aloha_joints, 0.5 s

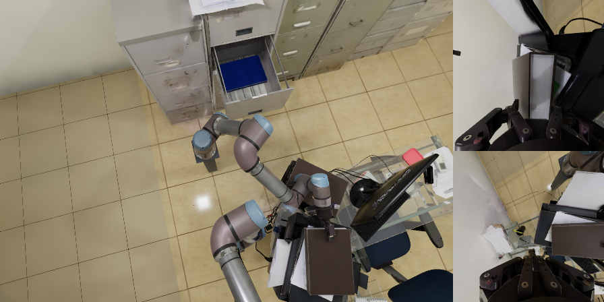R joints 14 -104 75 -81 -81 -52, 272 -672 1325, 24 -29 -93, 40 90 -18, 1. L joints 38 -53 82 -179 -126 -66, 496 -370 1065, -2 -92 -40, 11 40 -91, 68. Camera 39 -107 2306, 6 23 -97, 97 -26 0
[0.659, -0.921, 1.424, -3.123, -2.199, -1.144, 0.78, 0.247, -1.821, 1.316, -1.408, -1.411, -0.901, 0.01]

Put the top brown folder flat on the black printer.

[0.701, -0.973, 1.516, -3.149, -2.233, -1.118, 0.77, 0.522, -1.852, 1.342, -1.426, -1.491, -0.769, 0.00]
